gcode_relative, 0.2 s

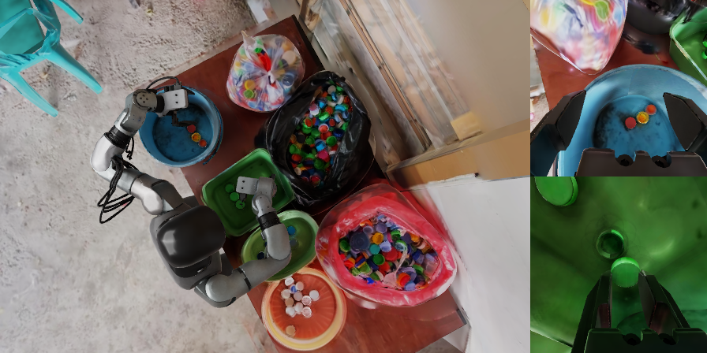R 246 34 40, 0 -2 -100, 65 76 -1, 23. L 169 344 184, 65 -31 -69, -42 -91 1, 81. Camera 214 -11 1454, 4 6 -100, 88 -48 0

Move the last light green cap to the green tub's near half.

T1 G91 G1 X-33.9 Y-11.5 Z1.5 A0.1 B0.0 C-3.7 S0.0
T2 G91 G1 X0.0 Y0.0 Z0.0 A0.0 B0.0 C0.0 S81.8
